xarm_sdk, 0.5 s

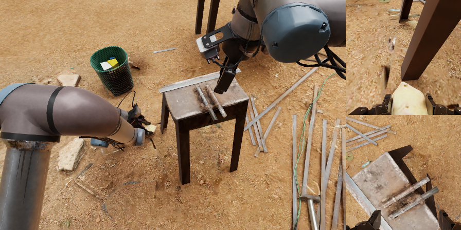R 489 -120 549, 12 12 -99, -93 36 -7, 88. L 660 131 35, 12 -63 -76, -98 -19 0, 56. Camera 78 34 961, 58 -3 -81, -5 -100 0
right.set_servo_cartesian([488.6, -119.8, 548.7, -175.7, 8.9, -110.6])
right.set_gripper_position(850)
left.set_servo_cartesian([659.8, 131.0, 34.9, 179.8, -40.1, -78.7])
left.set_gripper_position(547)

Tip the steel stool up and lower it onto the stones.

right.set_servo_cartesian([488.3, 44.9, 479.3, -180.0, 0.5, -74.8])
left.set_servo_cartesian([659.9, 131.0, 35.2, 179.7, -40.1, -78.7])
left.set_gripper_position(159)
